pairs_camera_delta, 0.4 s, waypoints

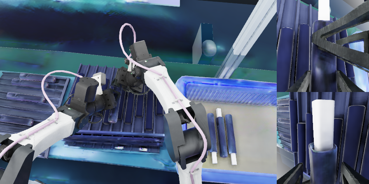R -74 -24 891, -58 23 78, 80 35 49, 48. L -91 14 870, 50 -23 83, 82 -20 -54, 31. Camera 1051, 2 -46 -89

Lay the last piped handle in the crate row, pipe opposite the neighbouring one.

R: position x=+0 y=+1 z=+2 rotation rx=-0.2 ry=+0.1 rz=+0.0 grip=-48 | L: position x=+0 y=+0 z=+0 rotation rx=+0.0 ry=+0.1 rz=+0.0 grip=-31
